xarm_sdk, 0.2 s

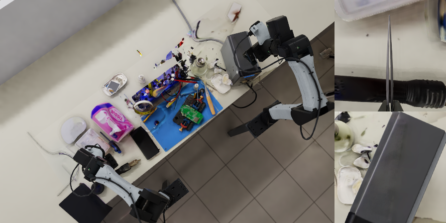R 278 -350 297, 44 2 -90, 3 -100 -1, 98. L 277 420 104, 1 1 -100, -1 -100 -1, 3. Camera 141 195 1373, 13 -10 -99, -61 -79 0
right.set_servo_cartesian([278.1, -349.9, 297.4, -179.6, -26.1, 1.3])
right.set_gripper_position(850)
left.set_servo_cartesian([277.0, 420.4, 103.7, -179.5, -0.6, -0.3])
left.set_gripper_position(29)

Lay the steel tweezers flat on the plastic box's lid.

right.set_servo_cartesian([278.1, -349.9, 297.5, -179.6, -26.1, 1.3])
left.set_servo_cartesian([345.8, 439.7, 98.3, -180.0, 0.5, 6.8])
left.set_gripper_position(0)
